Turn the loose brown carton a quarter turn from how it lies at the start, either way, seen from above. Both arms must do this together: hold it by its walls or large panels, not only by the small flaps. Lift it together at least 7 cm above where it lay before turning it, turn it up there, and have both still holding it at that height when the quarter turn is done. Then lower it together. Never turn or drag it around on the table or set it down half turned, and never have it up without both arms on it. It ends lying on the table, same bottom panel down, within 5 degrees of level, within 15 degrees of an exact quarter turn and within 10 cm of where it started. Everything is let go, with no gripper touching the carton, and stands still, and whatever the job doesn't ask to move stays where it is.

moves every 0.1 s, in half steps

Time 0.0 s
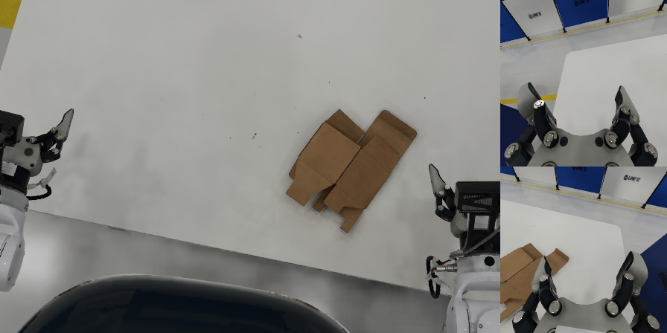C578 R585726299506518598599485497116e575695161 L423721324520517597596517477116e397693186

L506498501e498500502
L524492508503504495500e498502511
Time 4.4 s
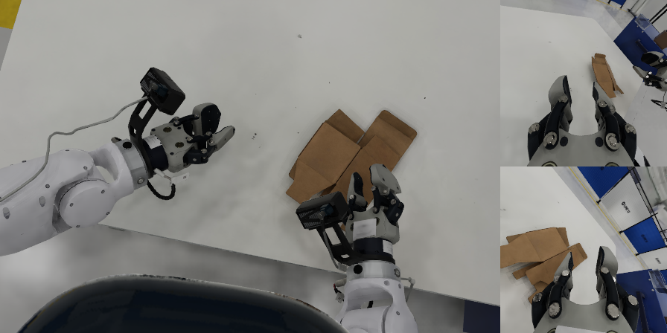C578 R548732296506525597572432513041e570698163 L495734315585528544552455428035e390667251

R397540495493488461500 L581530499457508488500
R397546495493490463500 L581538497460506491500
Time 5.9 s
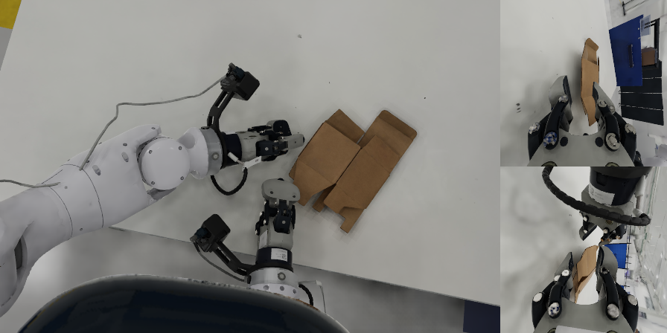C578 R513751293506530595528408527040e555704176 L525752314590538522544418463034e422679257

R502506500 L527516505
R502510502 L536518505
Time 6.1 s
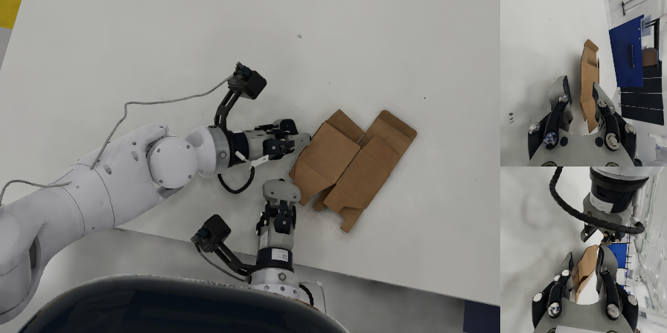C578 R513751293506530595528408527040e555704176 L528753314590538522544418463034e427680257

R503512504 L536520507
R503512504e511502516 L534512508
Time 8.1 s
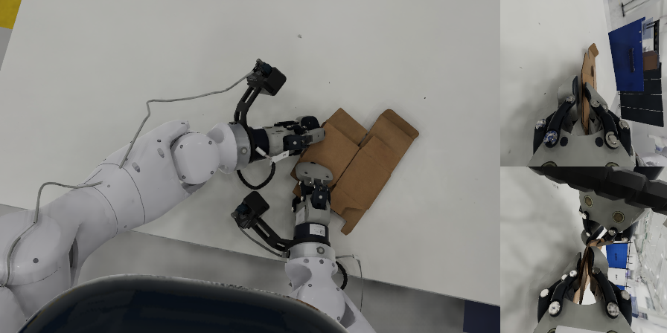C578 R528756303506529595528408527011e563704184 L535754316590537523544418463007e437681256

R506502501500502498490
R506502501
R504502501
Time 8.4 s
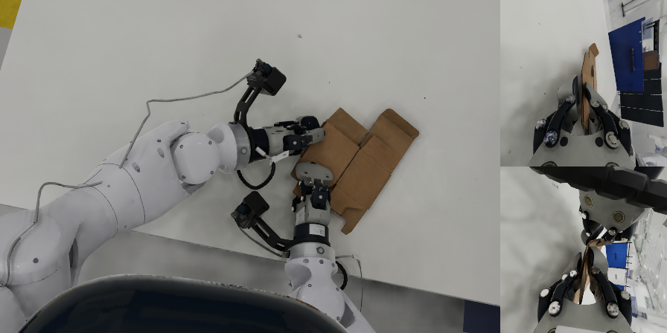C578 R528756303506529595528408527010e563704184 L535754316590537523544418463007e437681256

R504502501
R504502501e509498506
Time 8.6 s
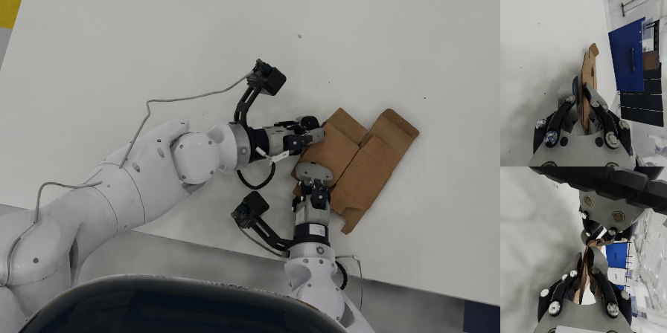C578 R528756303506529595528408527010e563704184 L535754316590537523544418463007e437681256

R504482501 L502480498
R504462501 L502458498
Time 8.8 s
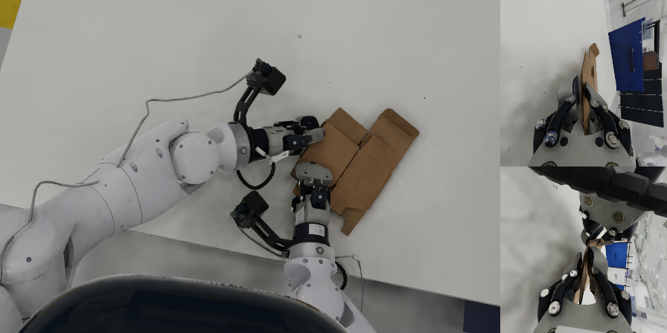C578 R527754303506530595527408527010e564703184 L535752316590538523544418463007e434680257

R507426503e516496477 L504422497
R506406501e519494472 L504402497
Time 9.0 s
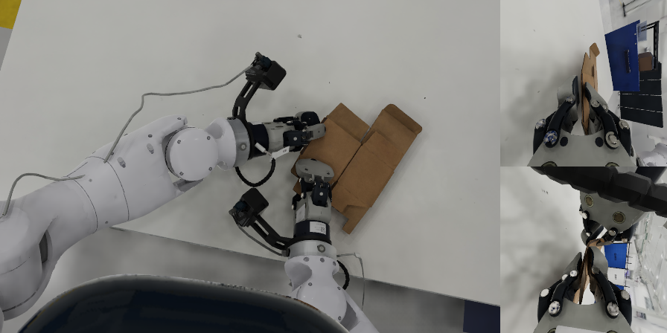C578 R527747303506530595527408528010e566703182 L535745316589539523545418464007e427677259

R509394502 L506390497
R509396502 L506392497
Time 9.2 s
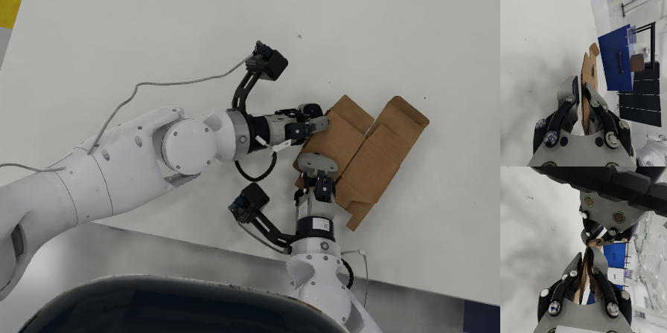C578 R527736303506530595527408528010e568702180 L535735316590538523544418464007e421674261

R506420501 L506414497
R506440501 L506436497
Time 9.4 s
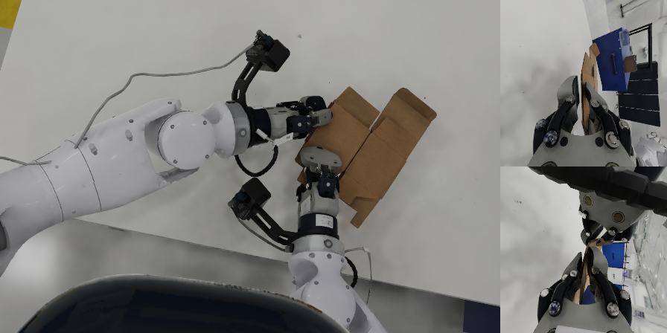C578 R528729303506530595527408527009e569702179 L535727316590538523544418463007e417671262

R506472501 L503470495
R504490501 L503486495
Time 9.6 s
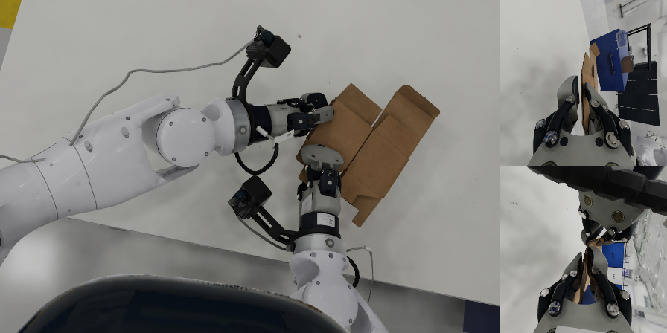C578 R528726303506529595528408527009e569702179 L535724316590537523544418463007e416670263

R504502499 L501498496
R504502499 L503498495
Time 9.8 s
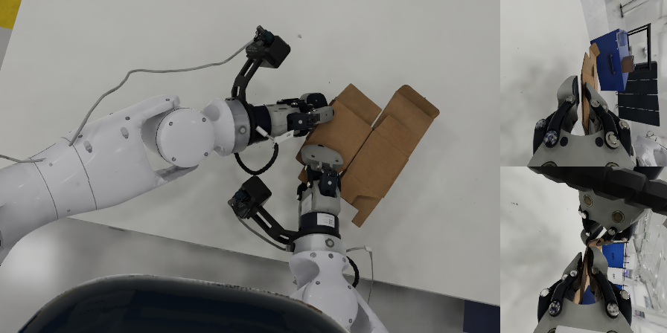C578 R528726303506529595528408527009e569702179 L535724316590538523544418463007e416670263

R504502501 L503498495
R504502501 L503498495
R504502499 L503498495
R504502499 L503498495
R504502497498494500492 L499498494498494500493
R503500493498488500492 L495498493498488500493
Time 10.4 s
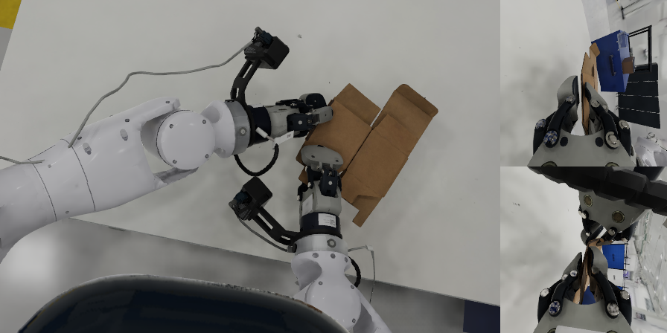C578 R528726303503530595527408528009e571701179 L534725316589538526545418465007e415671262

R502500489500480498492 L492498489500482498493
R501502485500474498492 L487498486500476498493
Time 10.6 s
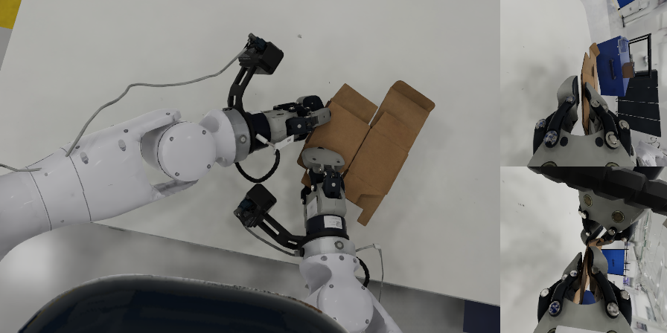C578 R527726302496530595525408530009e575699178 L533724316587538532548418468007e413672261

R501502482500466500492 L482498481500466500493
R500500478500460500492 L480496479500460500493
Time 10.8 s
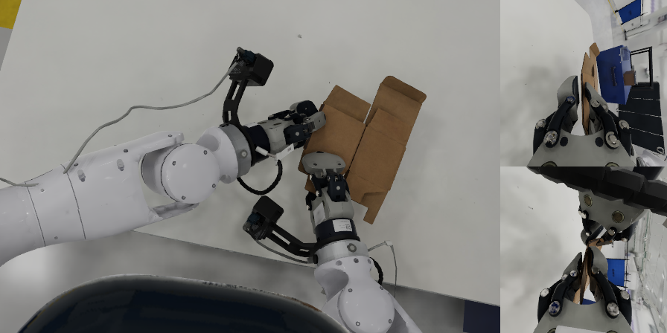C578 R527726300483530594521408533009e582696177 L531725314581538544552419475007e410674258

R501500475500454498492 L479496475500456498493
R499500476500452498492 L477498476500454498493
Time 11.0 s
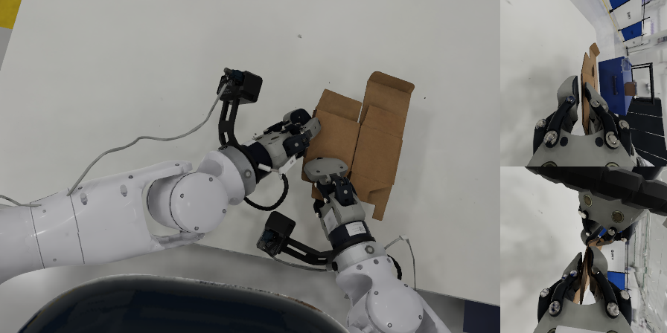C578 R527726298468530590516408536009e590692177 L529725312573538557555419483007e410678254

R500500478500452498492 L475498476500454498493
R500500480502452498492 L477496476500452498493
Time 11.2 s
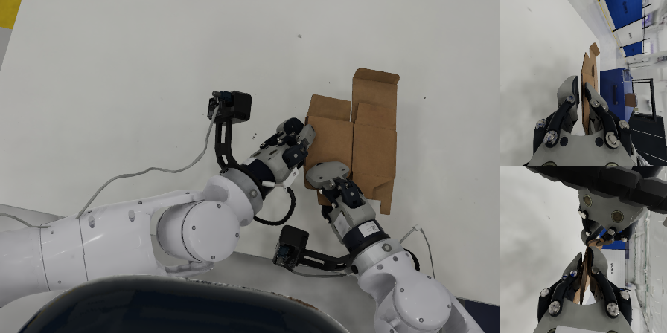C578 R527726296453530583509408538009e596687179 L526724310563538568557418492007e411683250

R501502482502452498492 L477498476498452498493
R501502482500452498492 L477498476498452498493
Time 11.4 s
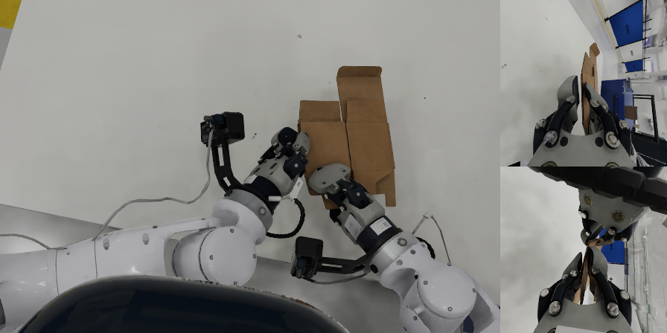C578 R527726294439529574502408538009e600684181 L523724307550538578558418502007e415688245

R501502484500452498492 L479500475500452498493
R501504484500452498492 L479500475500452498493
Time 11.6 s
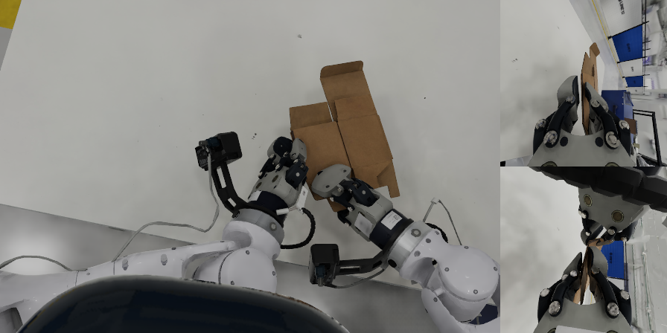C578 R527726292428529563496408538009e603681185 L521724305537537585556418512007e420694239

R499504486500452498492 L481502475498452498493
R500504488500452498492 L481502477498450500493
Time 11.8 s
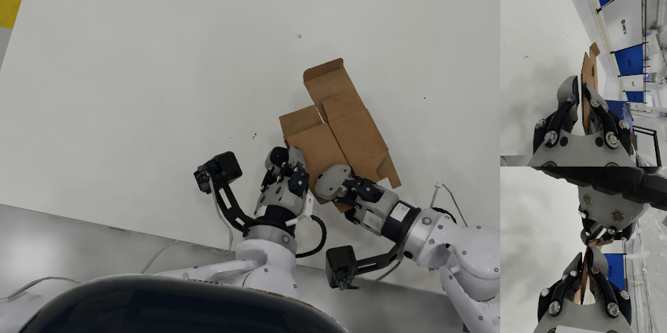C578 R527726291418529549489407536009e604680190 L519724302522537590553418521007e428697232

R498506488500454498492 L481504477498454500493
R496506491498458498492 L482502479498456500493
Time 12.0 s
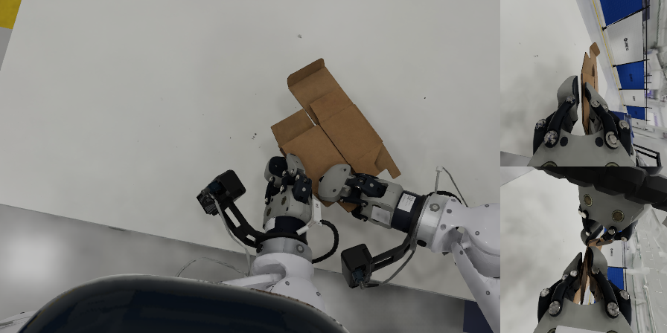C578 R527726290411529536484408534009e603680196 L518724299507538592549418530007e436700226

R495506493500464498492 L485504485500464500493e571512434
R495506495500470498492 L488504488500468500493e563506437
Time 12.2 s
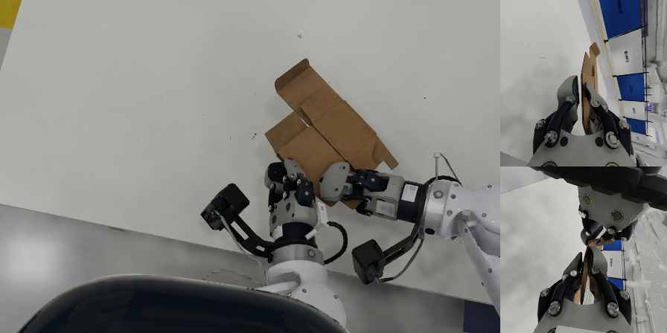C578 R528726290408529525479408532009e602680201 L517724298497537593545417534007e442701221

R495514493498478498492 L488514490496476501493
R495516495500484500492 L491512494498484502493
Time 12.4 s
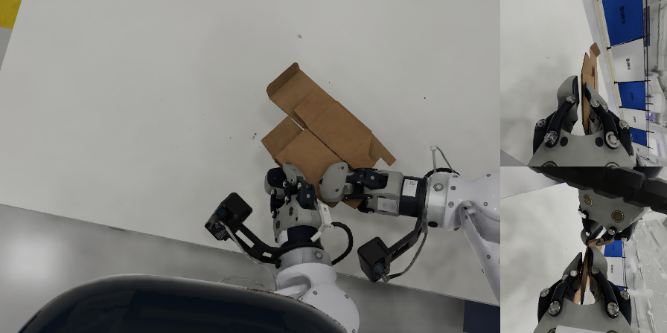C578 R527727289406530519477408531009e600681205 L516725297490538592542418538007e447701217

R495538495500490500492 L492532500500492502493e521500472
R495558495 L494552501503496504493e517500470
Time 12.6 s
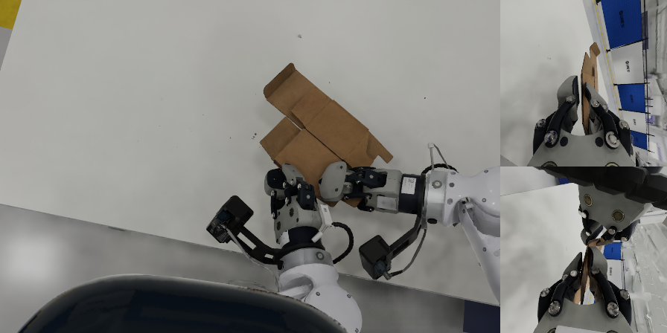C578 R527730290406529517477407529008e598682207 L516728297488537592542417538007e448701215

R495580493 L494576499
R495588495 L494582501501498506493
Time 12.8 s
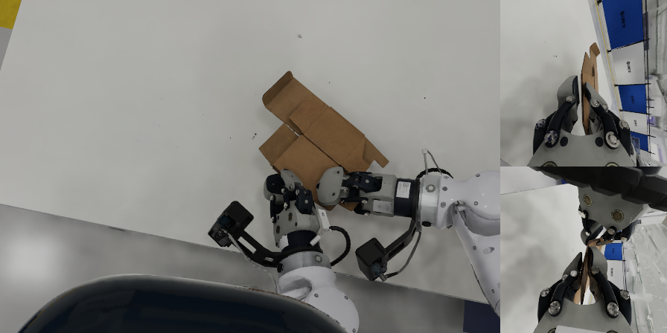C578 R527738289406529517477407530008e595684209 L516736296488537592541417538007e450700213

R495586495 L494580503501498506493
R495582495 L494574503503500506493
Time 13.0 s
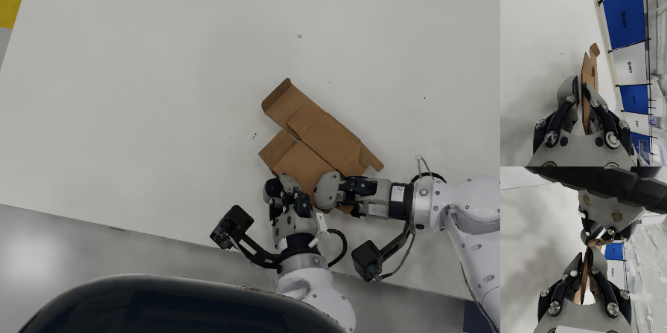C578 R527746289406529517477407530008e591687212 L516744296487536592542418538007e452700214

R497570496 L494562503503500506493e528490499
R497540496e477508517 L494532503e519494503
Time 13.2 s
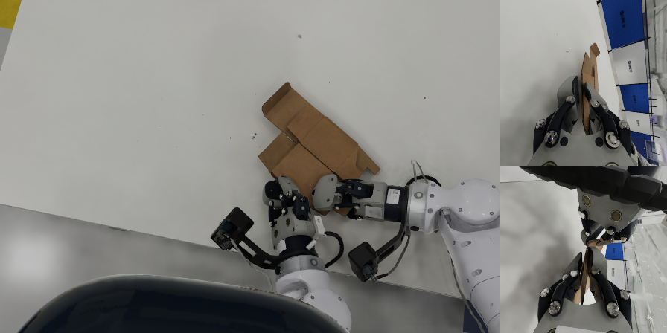C578 R527752289406529517477407530008e587688214 L516749296487535593543418537007e454699214

R497536494 L496530501
R497524496e486504511 L497518505e511494514
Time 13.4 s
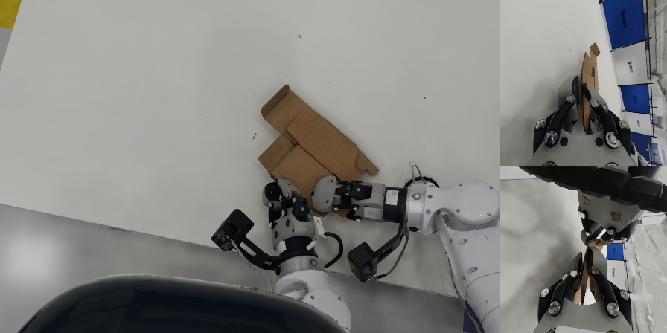C578 R527754289406529517477408530008e585688216 L516752296487535593543418537007e455698214

R497524496 L496518503
R498512498e491502508 L497506505e507496513
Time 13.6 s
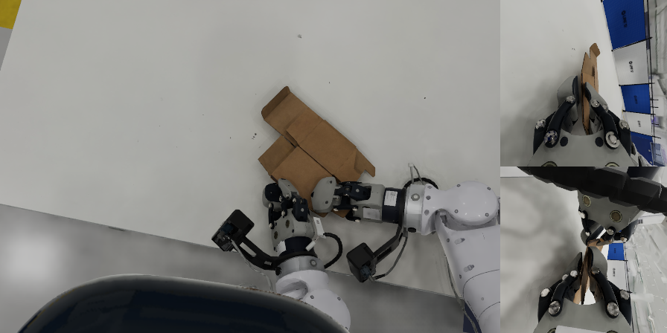C578 R527755289406529517477408530008e584689217 L516753296487535593543418537007e456698215

R497518496 L496512503
R497514496 L497508505
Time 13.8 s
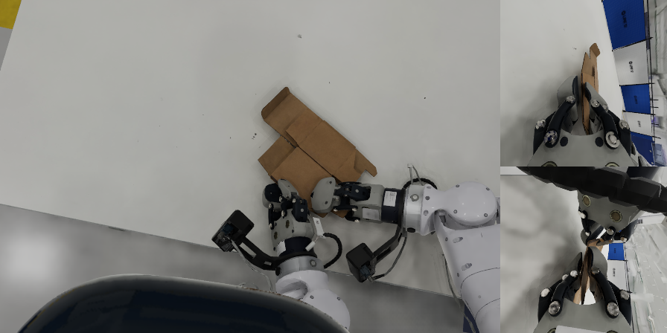C578 R527757289406529517477408530008e583689218 L516755296487535593543418537007e456698216

R497510496 L496504503
R497506496 L496498503
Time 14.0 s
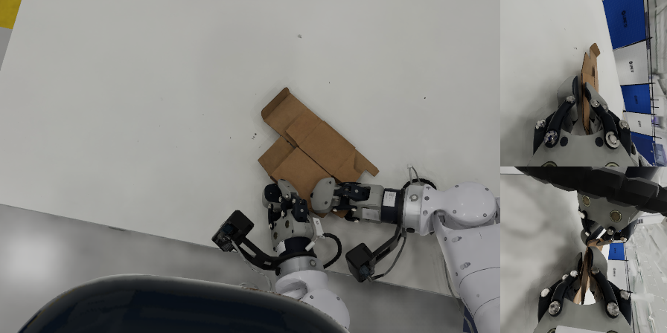C578 R527757289406529517477408530008e582689218 L516755296487535593544418537007e457697216

R497504496 L496498503
R497504494 L496498503
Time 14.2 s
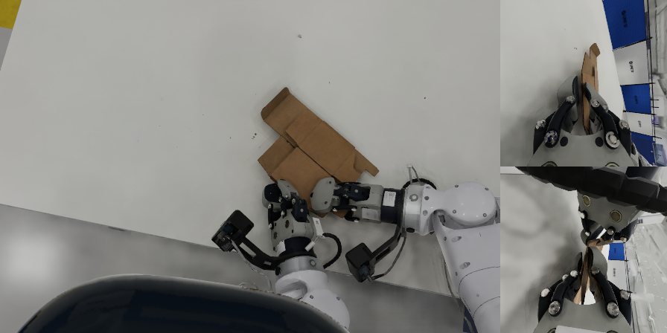C578 R527757289406529517477408530008e582689218 L515755296487535593544418537007e457697216

R497504494 L496498503
R499504496
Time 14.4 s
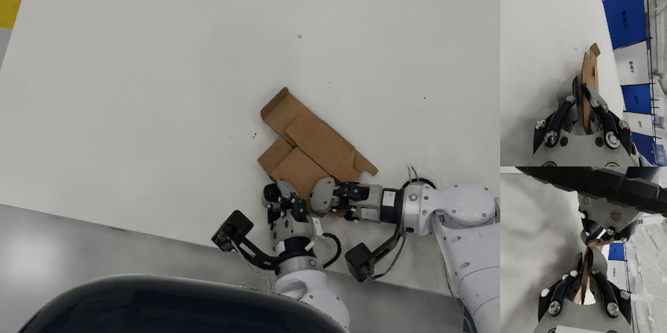C578 R527757289406529517476408530008e582689218 L515755296486535593544418537007e457697216

R499504496
R499504496
R501500496500500500516
R501496496500500500516
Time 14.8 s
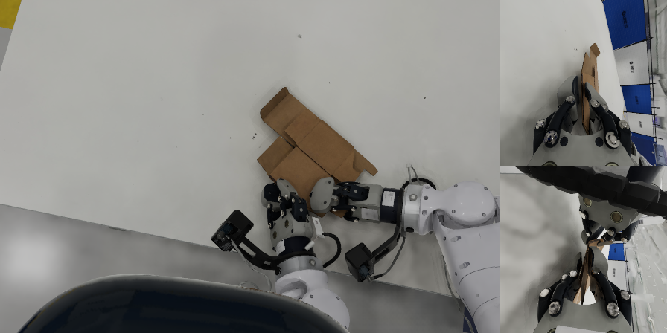C578 R527757289406530516476408530015e583689218 L515755297486535593544418537007e457697216

R505492485500500500523
R509488484500502500513 L500504498
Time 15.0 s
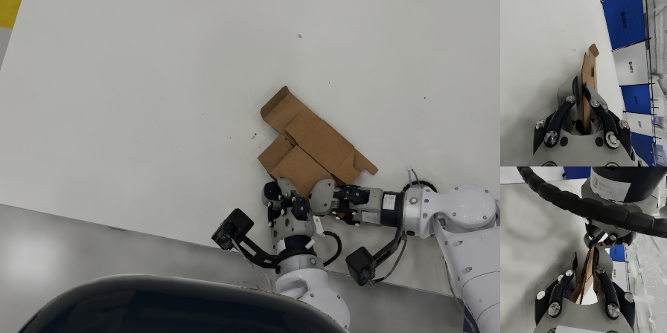C578 R527757287406530516475408530029e585689215 L515754297486534593544418537007e457697217

R521486461500502500508 L499504496
R528482446 L500504498
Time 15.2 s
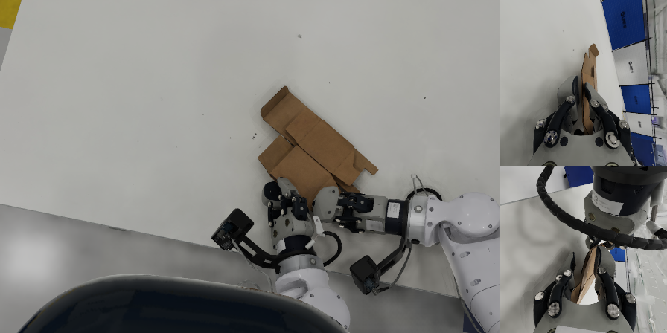C578 R529756283406531516475408530033e589688211 L515754297486534593544418537007e457697217

R535480436 L500504498
R533478437 L500504498
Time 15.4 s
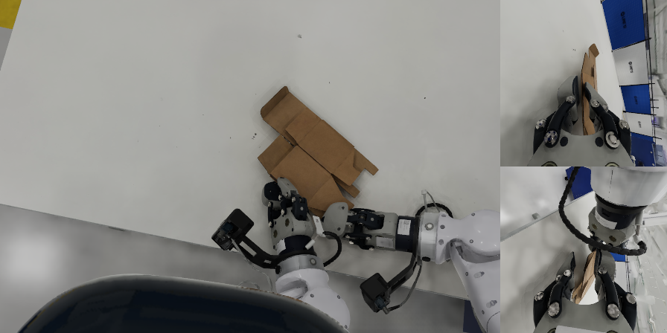C578 R533755276406531516475408530033e594687204 L515754297486534593544418537007e457697217

R526466454500502502506 L497510496496500501514
R519454470500502502506 L497516496492500500511
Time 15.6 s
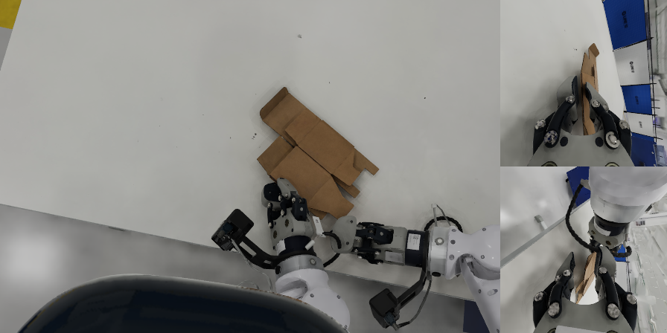C578 R535752271406531515475408531037e599684199 L515756297486536592544419538012e457697216

R509438496501502504509 L497516494487500498515
R508434509500500502506 L499510496489500498507
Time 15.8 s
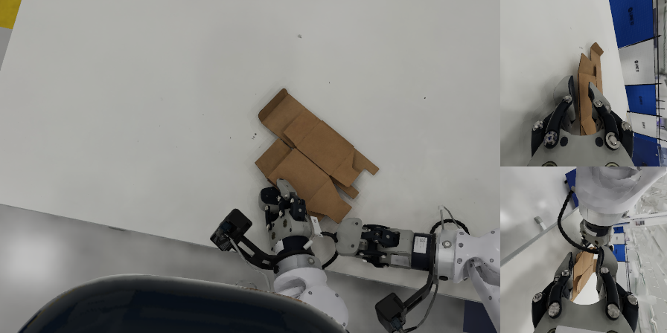C578 R536746270406531515475408531042e602682197 L515757296486540591544421542021e456698216

R506440519 L495502485495500497505
R504448524 L489498476
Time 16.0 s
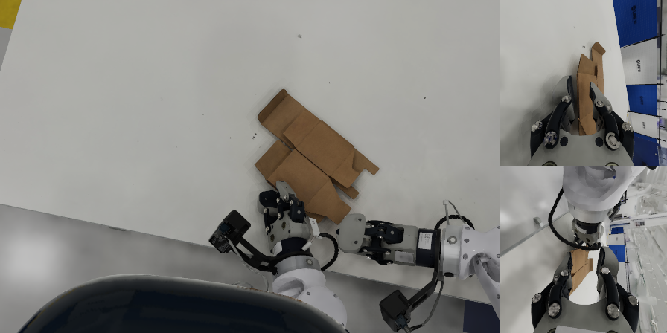C578 R536742271406531514475409531043e604680196 L514758294486542590543421543023e454699215

R504466520 L484492470
R503482514 L486484470
